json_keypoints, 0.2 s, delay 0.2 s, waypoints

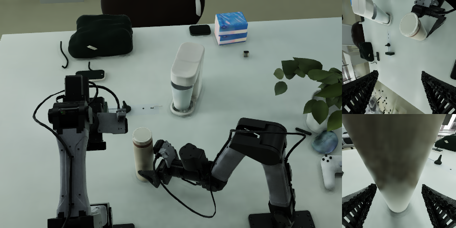R 214 127 77, 46 85 -26, 88 -48 -1, 93. L 190 255 303, 55 -16 -82, -83 1 -55, 94. Camera -509 113 1123, 66 -6 -75, -8 -100 0
{"right": {"points": [158.4, 25.5, 108.7, 164.4, 154.4, 77.8, 263.7, 99.5, 76.4]}, "left": {"points": [124.4, 274.7, 401.7, 142.5, 255.8, 271.5, 237.2, 254.7, 334.6]}}

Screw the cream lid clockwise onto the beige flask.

{"right": {"points": [159.4, 27.0, 113.7, 166.5, 157.1, 88.1, 265.7, 101.6, 86.2]}, "left": {"points": [124.5, 274.7, 401.6, 142.4, 255.7, 271.4, 237.2, 254.8, 334.2]}}
